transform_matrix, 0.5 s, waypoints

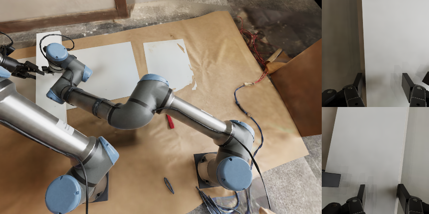R 627 532 71, 25 53 -81, 32 -83 -45, 48. L 614 638 72, 7 -41 -91, 15 -90 41, 59. Camera 85 -14 807, 34 -7 -94, -10 -99 4
right matrix: 0.915 0.320 0.245 0.627 0.149 -0.834 0.532 0.532 0.375 -0.450 -0.811 0.071; gripper: 0.048
left matrix: 0.987 0.147 0.068 0.614 0.162 -0.899 -0.408 0.638 0.001 0.413 -0.911 0.072; gripper: 0.059

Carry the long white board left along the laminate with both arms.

right matrix: 0.914 0.324 0.244 0.624 0.150 -0.828 0.541 0.535 0.377 -0.457 -0.805 0.055
left matrix: 0.987 0.145 0.065 0.614 0.159 -0.896 -0.414 0.634 -0.002 0.419 -0.908 0.048; gripper: 0.058
